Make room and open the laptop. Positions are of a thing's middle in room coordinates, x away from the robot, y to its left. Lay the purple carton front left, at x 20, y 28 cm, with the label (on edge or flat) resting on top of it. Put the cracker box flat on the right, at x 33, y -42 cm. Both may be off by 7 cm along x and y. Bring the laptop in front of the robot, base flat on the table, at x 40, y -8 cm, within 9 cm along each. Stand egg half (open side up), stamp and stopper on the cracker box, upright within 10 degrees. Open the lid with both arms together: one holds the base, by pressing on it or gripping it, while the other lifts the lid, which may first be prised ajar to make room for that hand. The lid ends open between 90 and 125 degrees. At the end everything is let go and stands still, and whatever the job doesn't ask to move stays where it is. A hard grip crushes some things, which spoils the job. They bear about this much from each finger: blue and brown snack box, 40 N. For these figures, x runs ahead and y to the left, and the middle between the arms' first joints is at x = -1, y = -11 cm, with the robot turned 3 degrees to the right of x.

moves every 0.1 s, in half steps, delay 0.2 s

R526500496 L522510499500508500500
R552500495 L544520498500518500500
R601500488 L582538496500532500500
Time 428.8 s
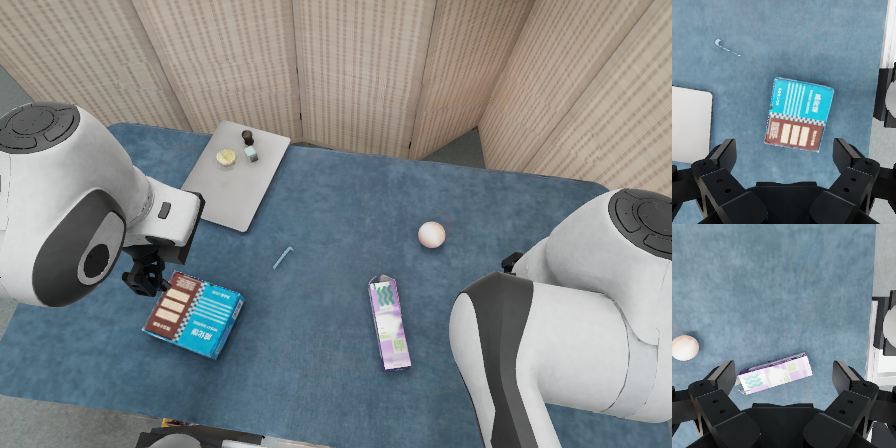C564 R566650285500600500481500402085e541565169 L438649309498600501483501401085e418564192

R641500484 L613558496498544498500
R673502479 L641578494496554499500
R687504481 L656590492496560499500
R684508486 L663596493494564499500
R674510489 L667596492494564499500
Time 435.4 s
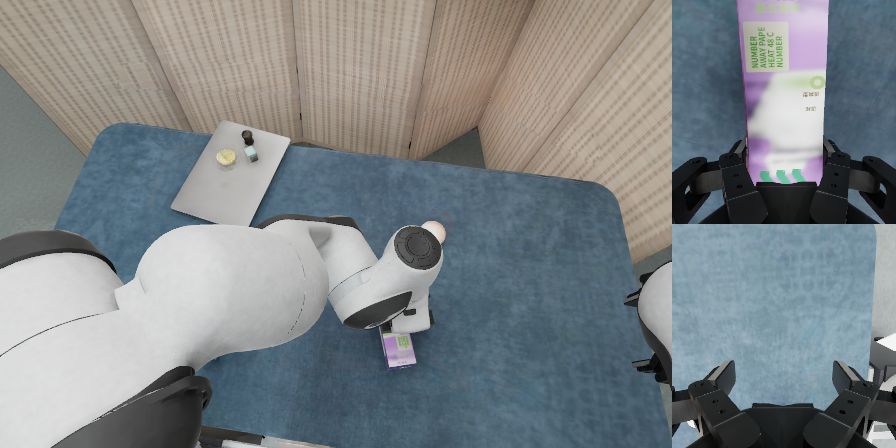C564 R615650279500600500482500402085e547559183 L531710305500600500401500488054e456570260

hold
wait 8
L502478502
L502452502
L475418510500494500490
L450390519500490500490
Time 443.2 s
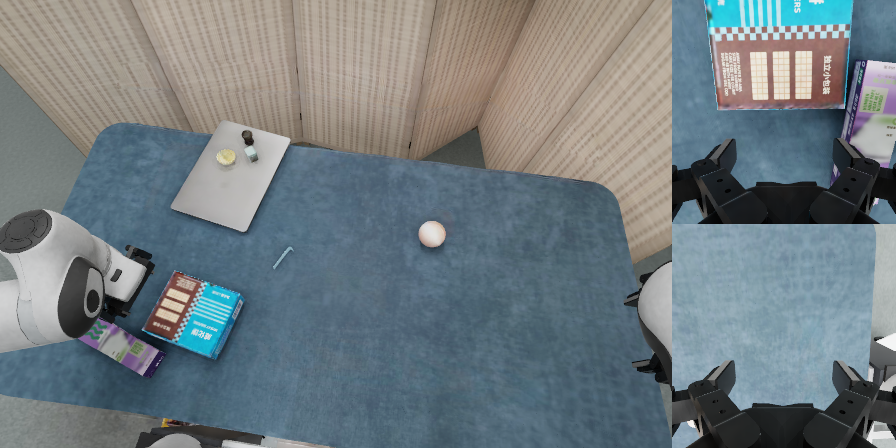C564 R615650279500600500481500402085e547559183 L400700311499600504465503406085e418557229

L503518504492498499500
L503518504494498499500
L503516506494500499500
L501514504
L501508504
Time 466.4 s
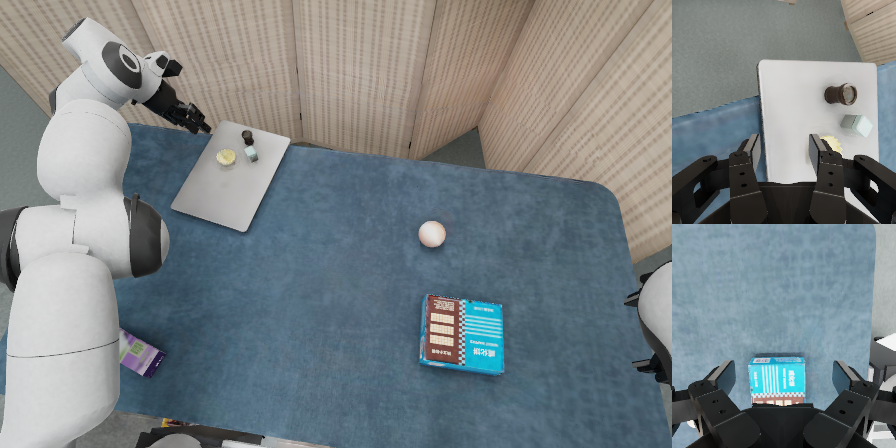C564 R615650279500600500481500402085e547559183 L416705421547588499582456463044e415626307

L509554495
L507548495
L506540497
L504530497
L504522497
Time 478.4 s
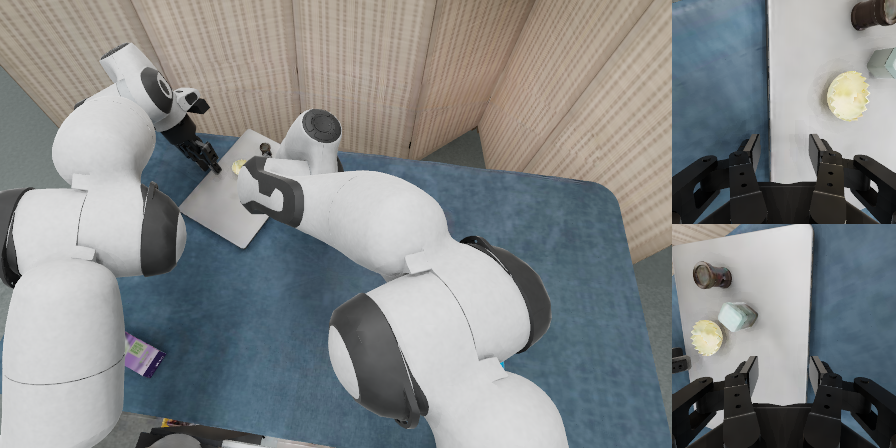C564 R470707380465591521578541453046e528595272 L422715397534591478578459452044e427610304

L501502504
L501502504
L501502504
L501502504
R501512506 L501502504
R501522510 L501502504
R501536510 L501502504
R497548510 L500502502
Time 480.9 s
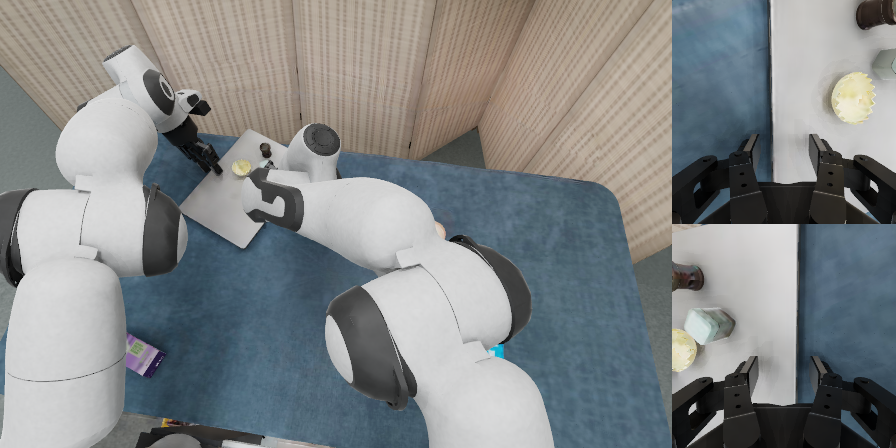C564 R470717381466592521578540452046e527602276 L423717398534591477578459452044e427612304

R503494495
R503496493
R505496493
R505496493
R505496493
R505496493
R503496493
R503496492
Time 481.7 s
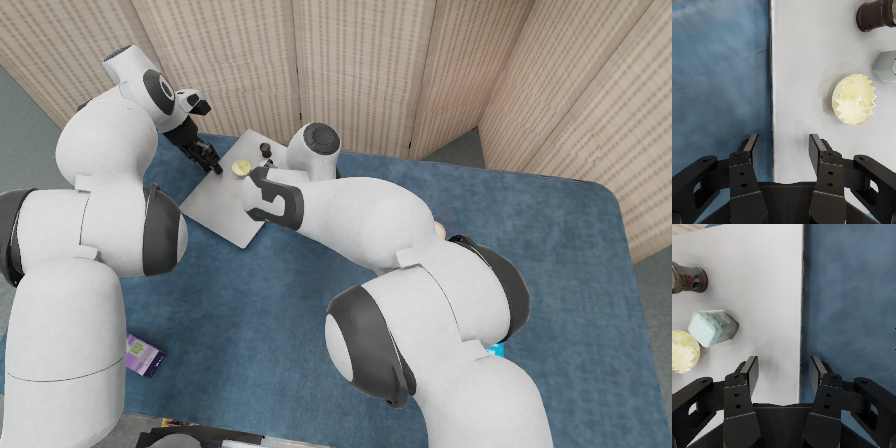C564 R469717382465591521578541452046e528602276 L423717398534591478578459452044e427612304

R503496492
R503498492
R503498493
R501500496
hold
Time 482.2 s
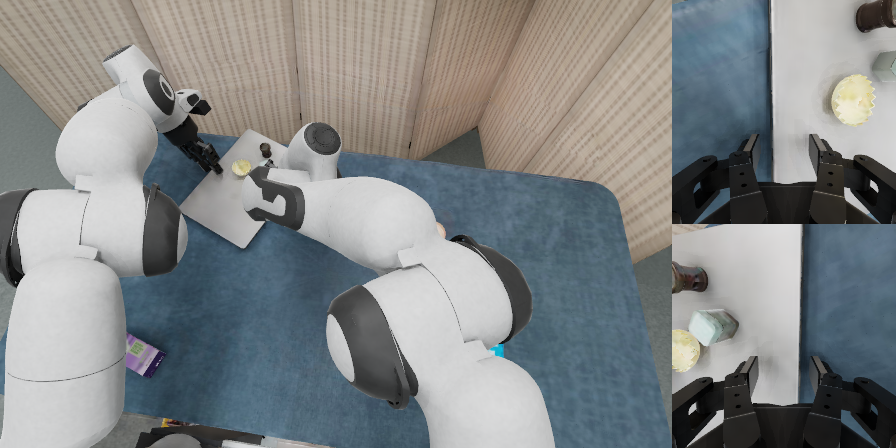C564 R470717382465591521578541452046e528602276 L423717398534591478578459452044e427612304

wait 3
R494502503 L503502495
R491502505 L507504493
R487502506 L511504490
R485502508 L514504488
R483502510 L516502488
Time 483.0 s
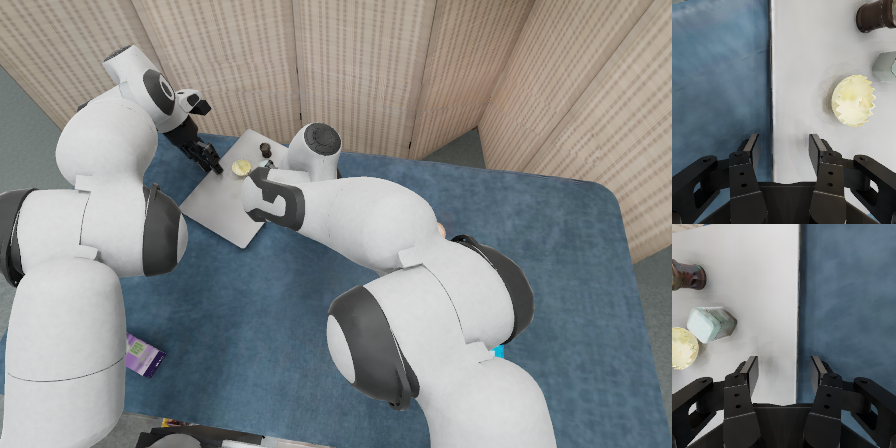C564 R470717381465591521578540452046e528601276 L423717398534591478578459452044e427611304

R480502513 L518500485
R478502515 L522500485
R474502518 L526500482
R469504521 L533500479
R463506523 L539500476
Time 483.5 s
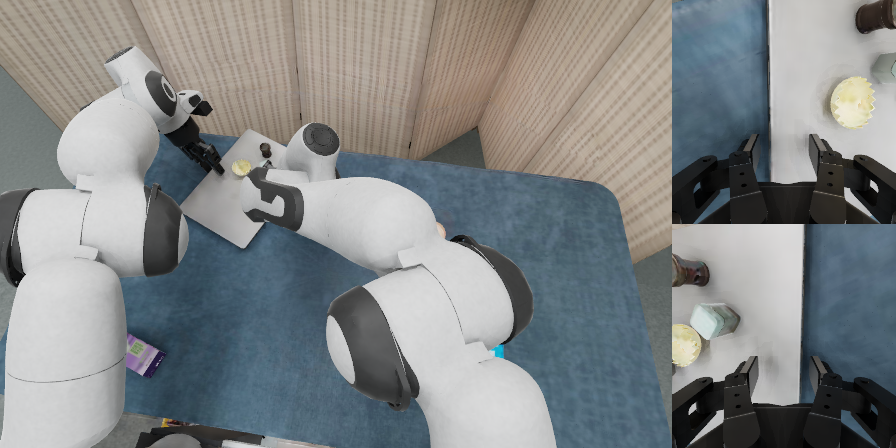C564 R468716381465591521578541453046e528601275 L424717398534591478578460453044e427611304

R457510526 L545498473
R454512531 L546498471
R456502531 L544486471
R456490531 L544472471
R456472531 L544454471495504495500
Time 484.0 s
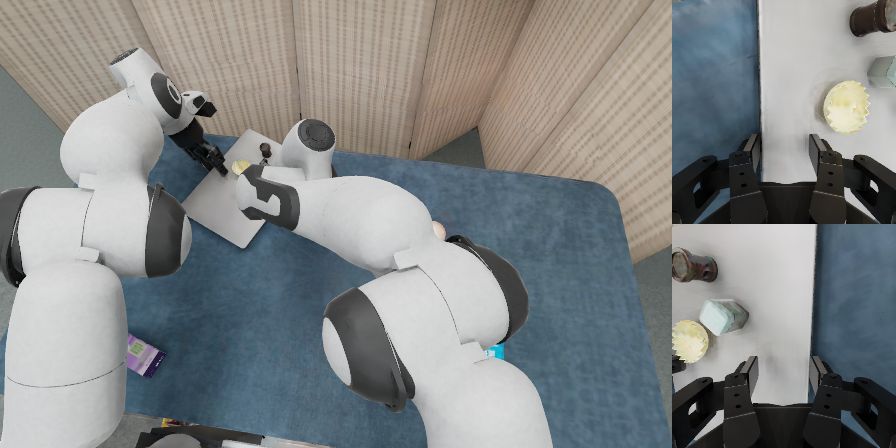C564 R467715381465592519578540453046e527601275 L426717398533592480579461453044e429609303

R456456531 L544438471495504495500
R464446513504510501500 L555428462495510495500
R471436496506518501500 L566418450495518495500
R482440472506526501500 L580424438493528495500
R491450449508532501500 L592434424493536493500
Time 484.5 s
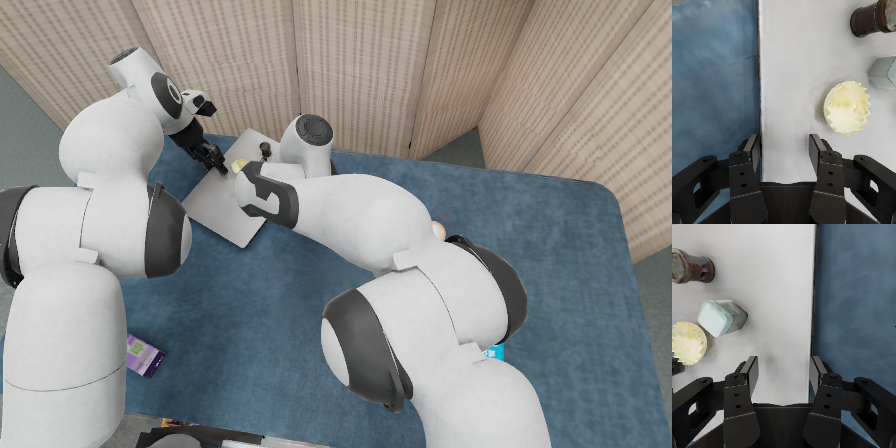C564 R467714381466592518578538451046e526600275 L426716397532593481579463452044e430607302

R494462432506536501500 L603448413491542493500
R495468422507538503500 L604460404491546493500
R504478415504538501500 L599466401491546493500
R524488414502540500500 L585466405491546495500
R538494416500540498500 L576464408493544495500
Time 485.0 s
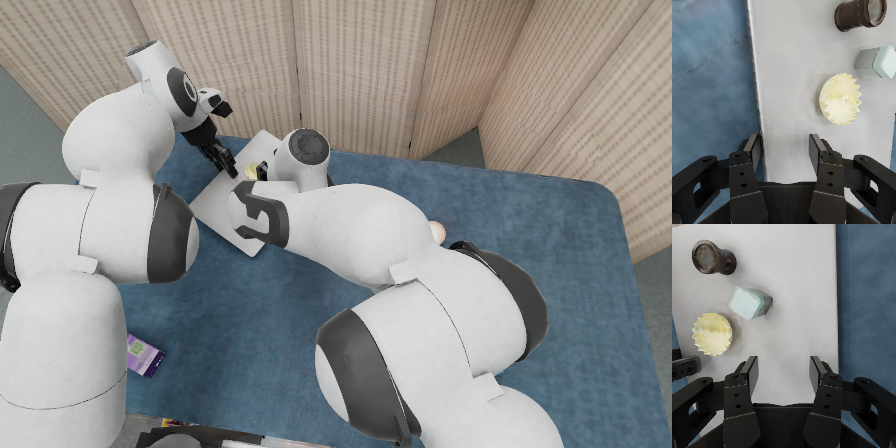C564 R467708372469591526568540439046e525591268 L436711392529593476571463440044e435601299

R541494419500540500500 L570462413493544495500
R537492422502540500500 L568460413495544495500
R533490423502540500500 L570462413495544497500
R529488421502540500500 L574462413495544497500
R525488422502540502500 L576462412495544497500
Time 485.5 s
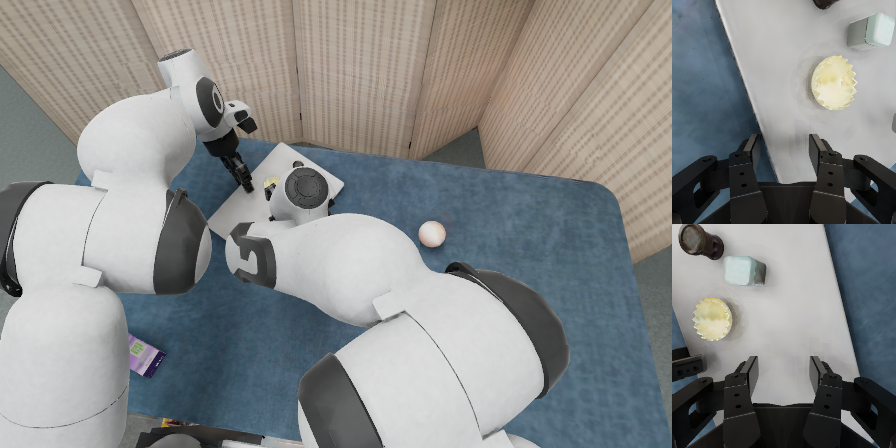C564 R473708357476592532554540426046e522581258 L447711382523592469556461427044e441597295

R523486424502540502500 L576464412495544497500
R524486426502538502500 L574464413497544496500
R524486428502538502500 L574464413497544496500
R522486430504538501500 L563470414498546498500
R520486430504540501500 L545478421498544500500
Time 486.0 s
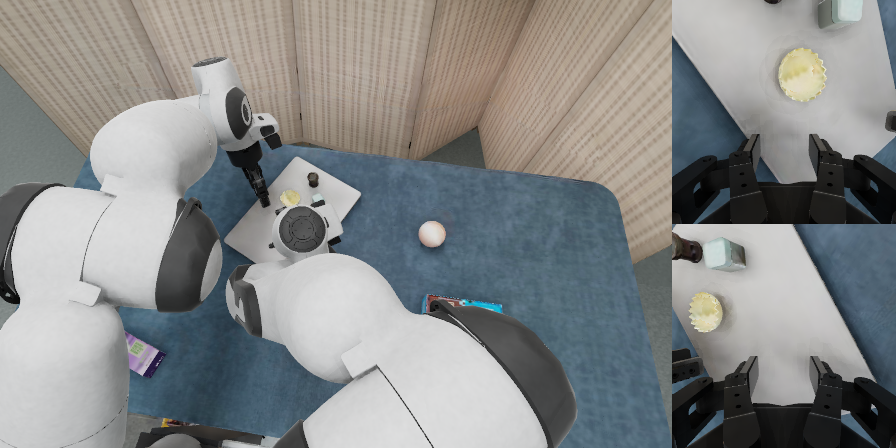C564 R479708343484592535537539416046e517575248 L460710372517592463539460417044e446592291

R518486431505540503500 L536486424500544502500
R515486433505538503500 L532492429500542502500
R515486435505538503500 L534492428502542502500e505464463
R515486437505538503500 L538492430502544502500
R514484439507538503500 L538490430502544502500
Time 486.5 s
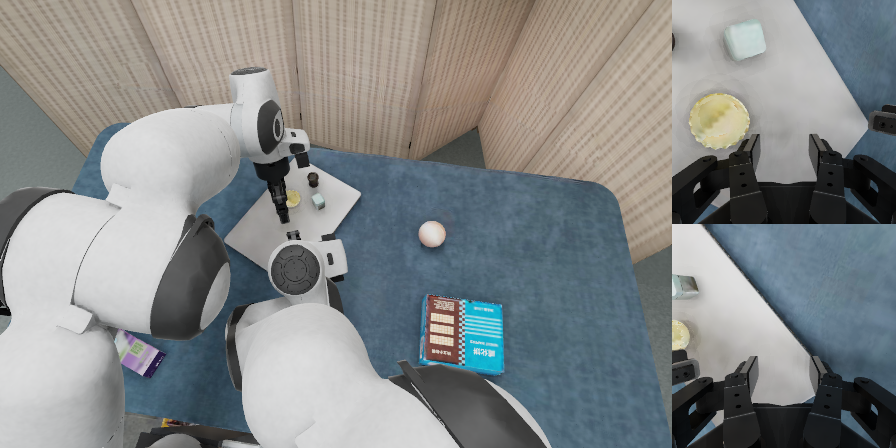C564 R485708329493592538518538409046e511572236 L473708360509591459519458411044e450586285

R512484440507536503500 L538488430502544502500
R510484440507536503500 L536488430502544502500
R505500453505530503500 L528502439502538502500
R501514467504526501500 L517516451502532502500
R496522488504518501500 L499524468504522501500
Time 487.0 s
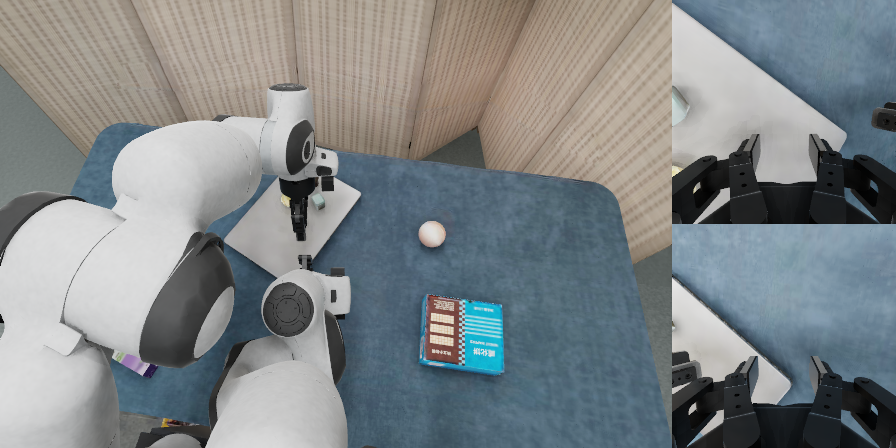C564 R490708316501592539498539408046e506570223 L484708348501591458499458409044e453583281

R495522509506512499500 L485526482503516504500
R492522517508508499500 L479524493503512504500
R491524523510506499500 L478524499503512504500
R491522521510506499500 L481526507502512502500
R490522518510506499500 L482528513502512502500
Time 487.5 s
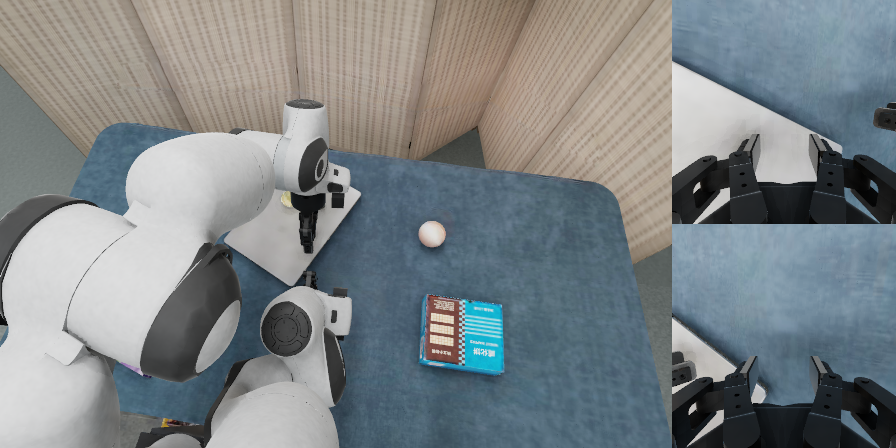C564 R491712309503593537491537408046e504571221 L488712343498591459493459409044e455583279

R489518508508504501500 L481528523500512502500
R488516498508504501500 L480528533500510502500
R488510484508504501500 L482524547501510504500
R490504475508504501500 L482522561501510504500
R488488475508504501500 L483508563501510504500
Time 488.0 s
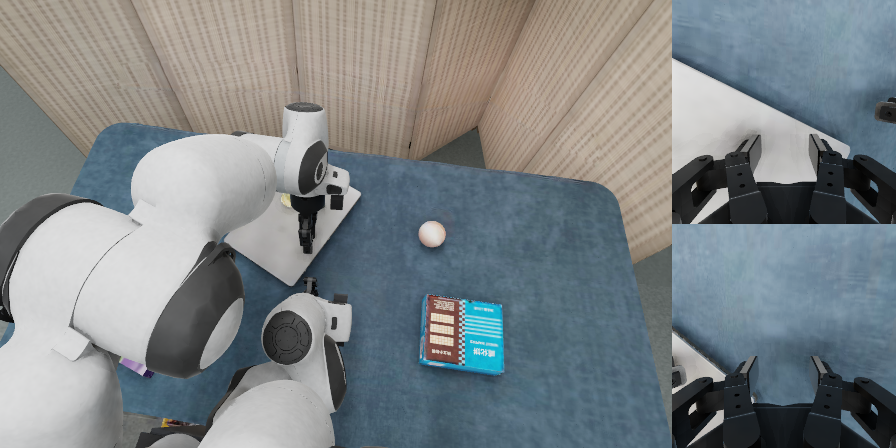C564 R491716307504593537491537408046e502572223 L487714344498591459492459409044e455584280

R482472476508504501500 L484496561499510504500
R480442485508504503500 L484466547499510504500
R477418491507504503500 L485442535499510504500
R475430493505504505500 L485448522499512504500
R473450494503504506500 L484462512499510504500
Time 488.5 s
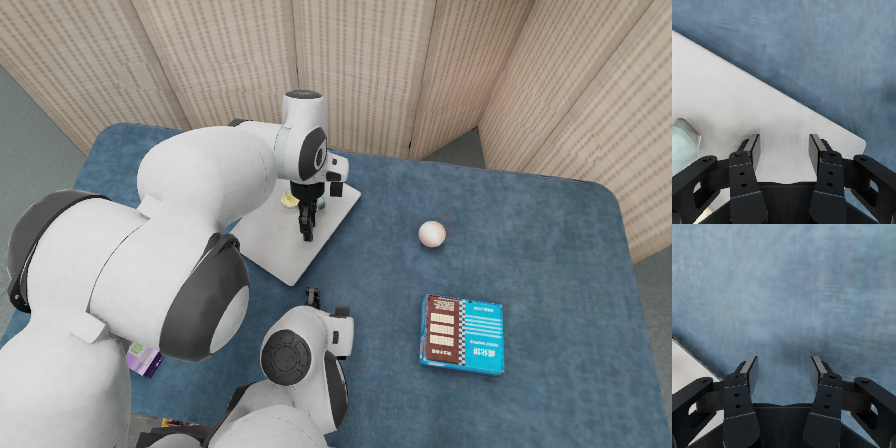C564 R493714302506592539492540409046e501572217 L487712352498592460492460409044e455587283

R475474495501502508500 L482476505497510505500
R482486503501504506500 L480486499497510505500
R483488507501504506500 L478490499497510505500
R479486509503504506500 L478490499499510504500
R477486509503504506500 L482490501499508504500
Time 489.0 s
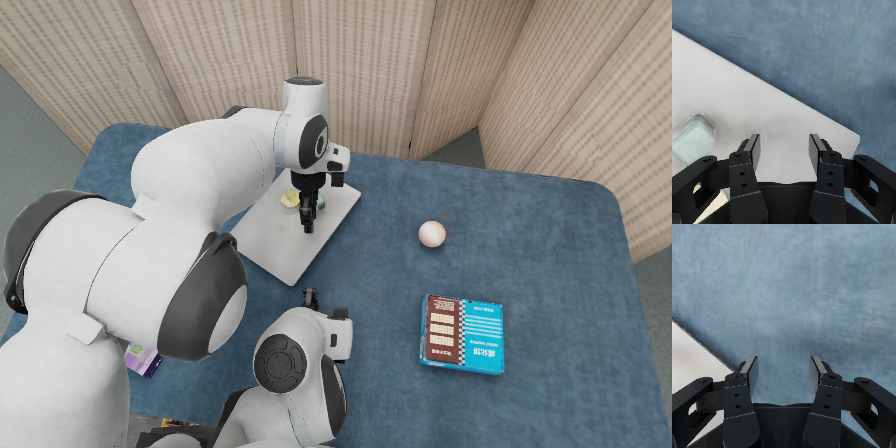C564 R492708301506592540492540409046e503570207 L488708354498592460491460409044e455587283

R477488507 L490492501
R480492505 L496494501
R488496504
hold
hold
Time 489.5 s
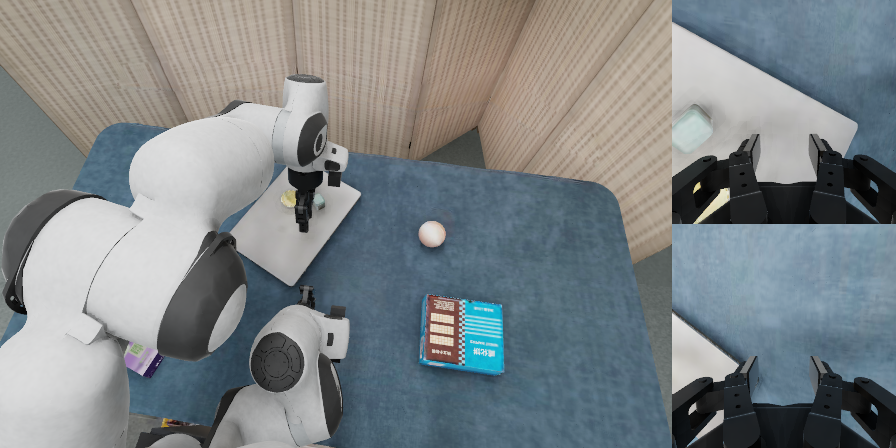C564 R490706302504591541489541409046e503569207 L485707355495591460489459409044e455587283

R504502501
R504502501
R504502501
R504502501
R504502501
R504502501
R504502501
R504502501
R504502501 L500474498
R504502501 L500446498
R504502501 L490400497
R504502501 L479362497504500499500
R504502501 L438350493510502499507
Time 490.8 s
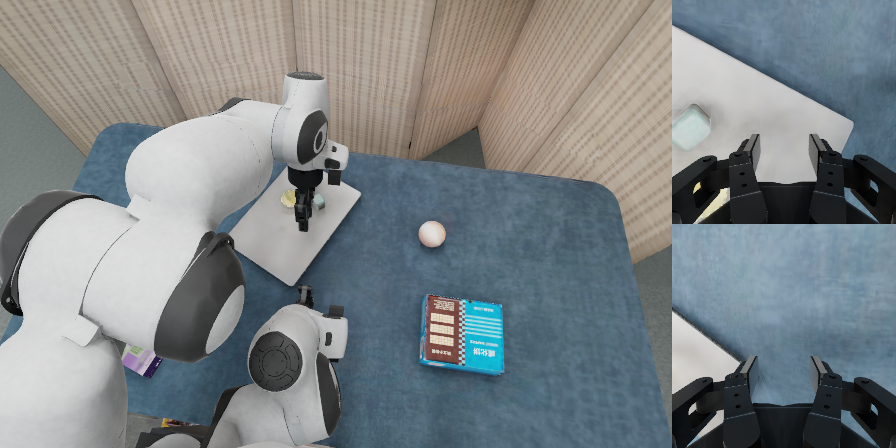C564 R489706302504591540489541409046e503569207 L485704354494591459488459410044e454585281

L401352486514502498507
L358386470518504497511
L332420455518506495505
R498476498 L316458445519508493510
R498450498 L314484446523508491506
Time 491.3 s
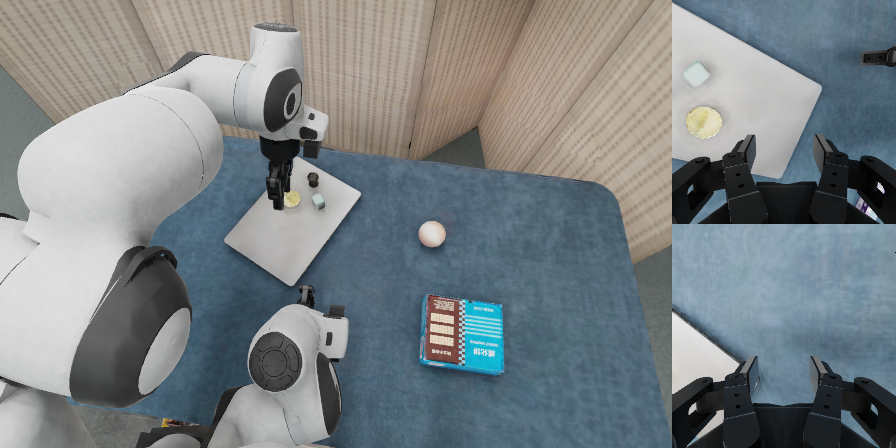C564 R490706302505591541489541410046e503569206 L471678355493594465486465407054e445572270

R492424525494498501500 L317500447525508490511
R485410551490496501500 L319506447525508490506
R477432594484496502507 L323506451525510490510
R481456592486496500507 L381502462519506493506
R482480618482496501506 L382500466521506493505
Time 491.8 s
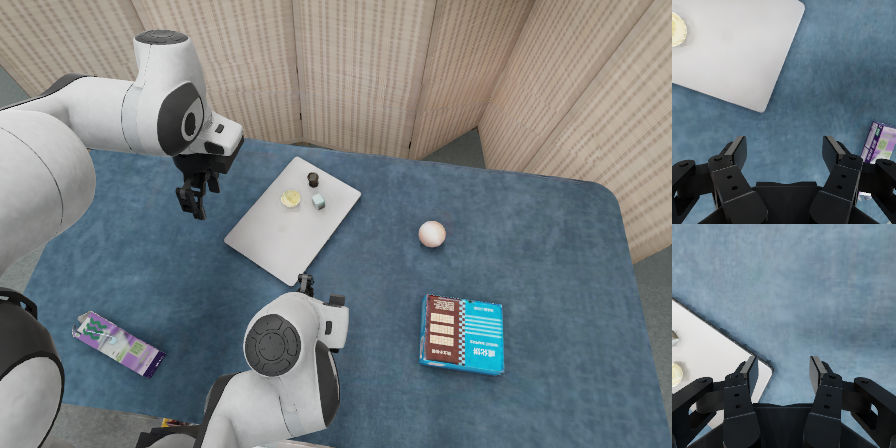C564 R489697305504592538487538409047e505568201 L435674348494597477480476405068e430561254

R493492592484494498500 L430500480516506496500
R484498617480494499505 L404502481520508495505
R478496645476494501505 L374502478521508495505
R470494674472494502509 L351502475523508493509
R472492698472496500505 L340500468523506493505
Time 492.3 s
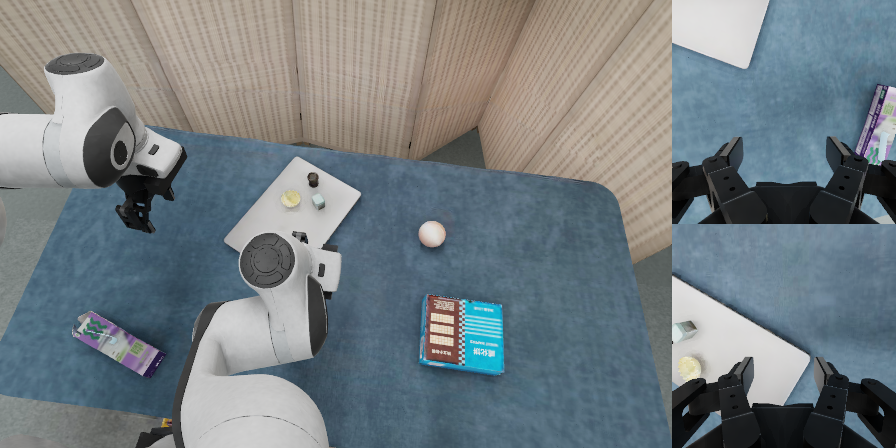C564 R485694323502596528486528405056e503570214 L413674343496599486475486404076e422558244

R475492708471496498509 L368496470521506493507
R471498710473496498500 L400496478520504495500
R467516693475494497507 L448496489514504496500
R465532681480494499500 L482498499510502499500
R471546637488494500500 L499498504506502499500
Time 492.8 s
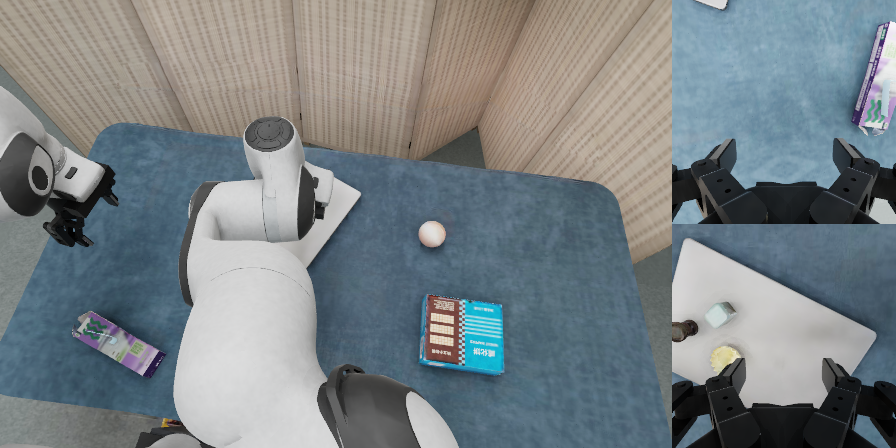C564 R481693353500600508485508401068e499583240 L387674338499600496471496404085e416557238

R480552600494494499500 L503498506506500501500
R487528564 L503498506506500501500
R488498540 L503498506506500499500
R490468532 L503498504
R494452527505498503500
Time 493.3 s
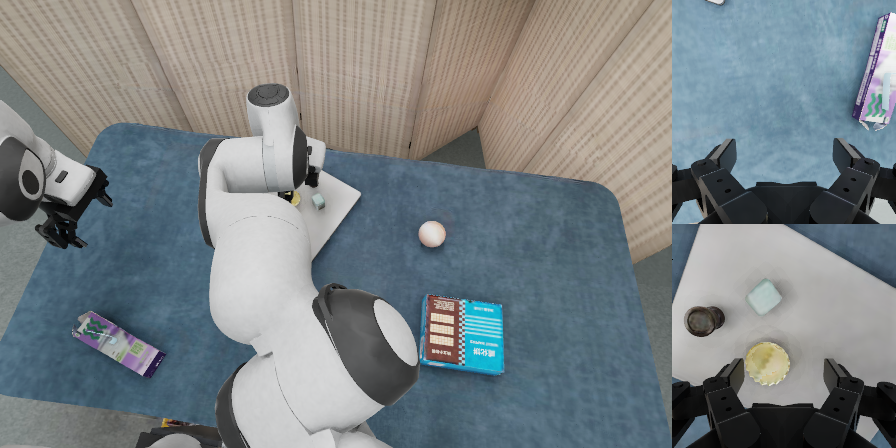C564 R478707370501600498487498401070e498604260 L385674337499600498471498404085e415557237

R500448526505500503500
R503452524505500503500
R507458519
R508470511
R505484503
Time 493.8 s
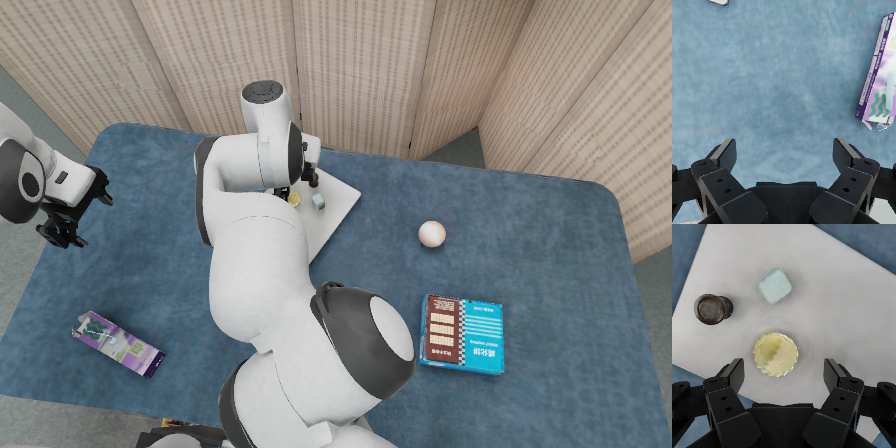C564 R476705373501600499489499401070e498606262 L386674338500600500470500404085e415557236

R502496498
R501506494
R499508494
R499508496
R501508496
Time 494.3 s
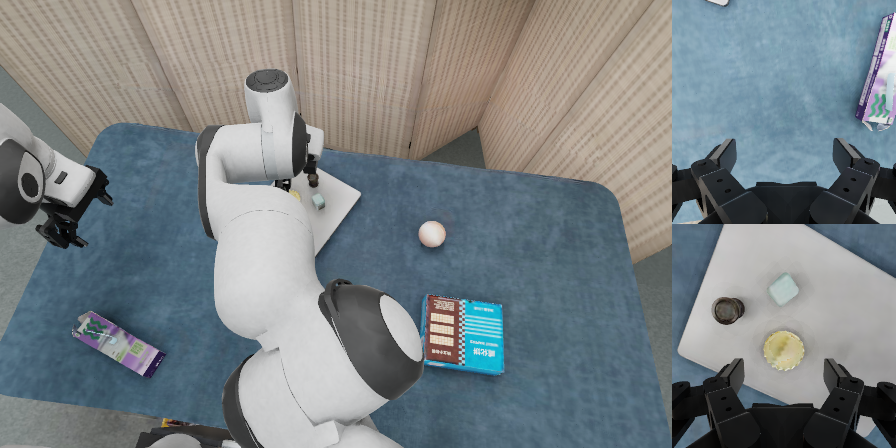C564 R477701374499600500488500401070e499604262 L386674338500600500470500404085e415557235

R504506497
R506506499
R506504499
R504502501
hold
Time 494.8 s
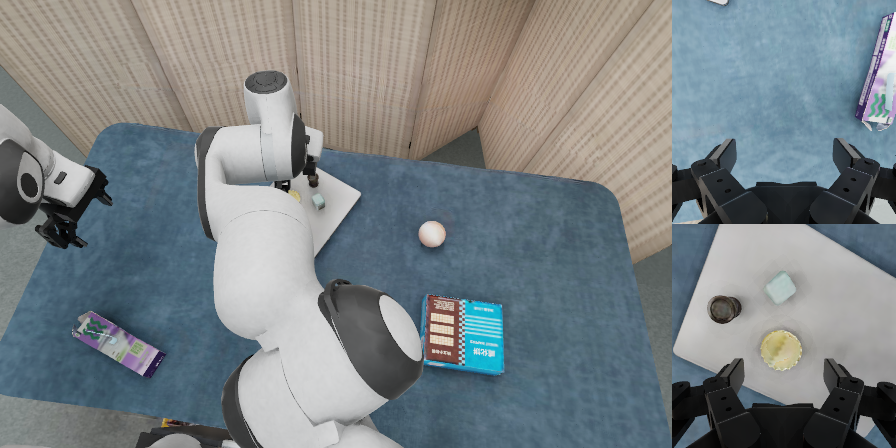C564 R477702374499600499488499401070e499604262 L385674338500600500471500404085e415557235

hold
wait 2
R501522506
R503544510
R505560507
R503568508
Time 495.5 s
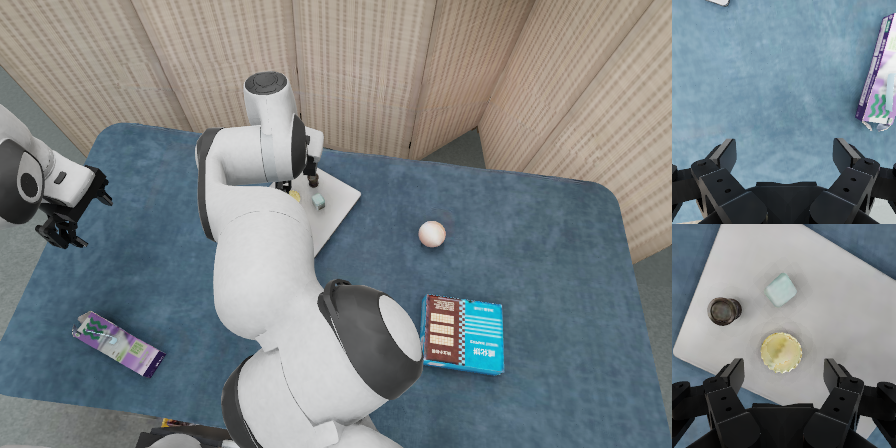C564 R477703374500600499489499401070e499605262 L386674338500600500471500404085e415557235

R503566508
R501558510
R499536510
R498518512501502506500
R494504513501502508460
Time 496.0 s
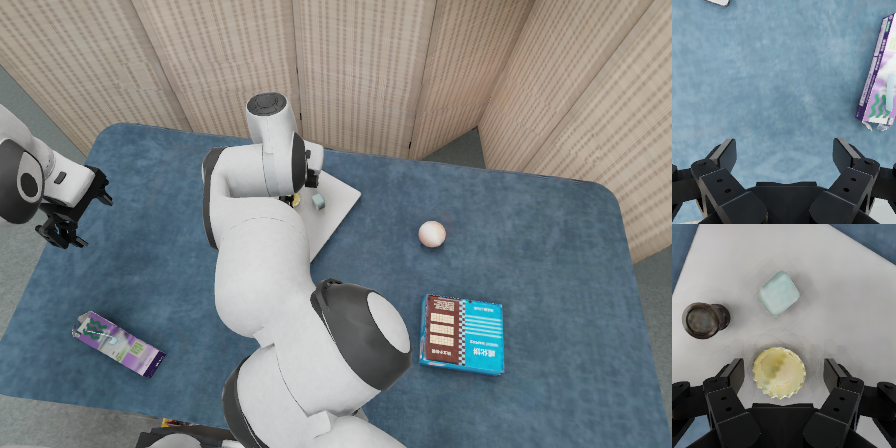C564 R478714373503600500489500401070e498609263 L386674338500600500471500404085e415557235

R492498513501502508460
R493498511499502508460
R493500509499502508460
R493500507499502508460
R493500507499502506460
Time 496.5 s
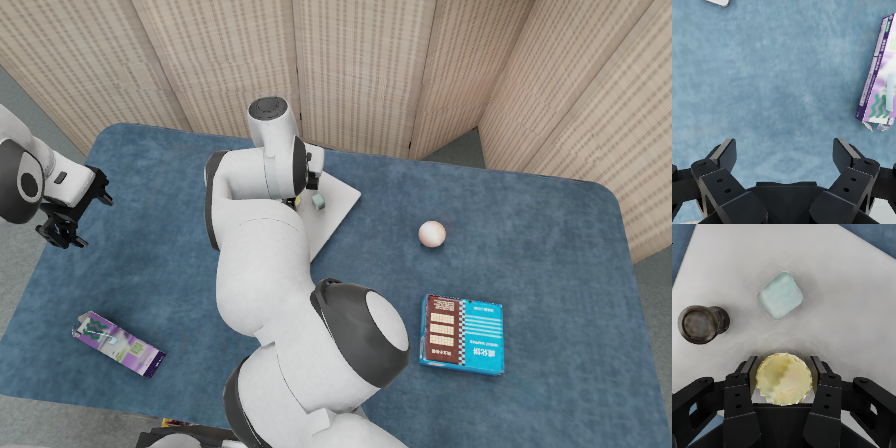C564 R478716374503600501489501401045e498610264 L386674338500600500471500404085e415557235

R493476505499502504460
R494452501
R496432499
R497420492
R502434488
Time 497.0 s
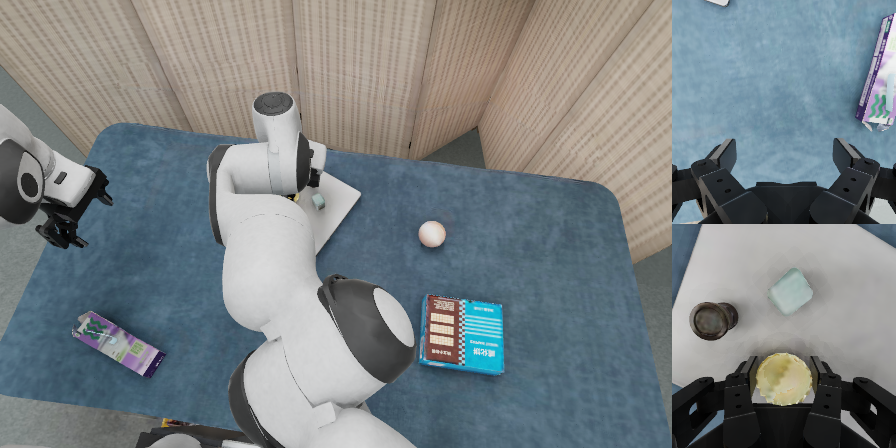C564 R477714376499600501488501401045e499610265 L386674338500600500471500404085e415557235

R508456487495500495490
R512478484497500492490
R516494484497500490490
R518498483497500490490
R516498484497500490490
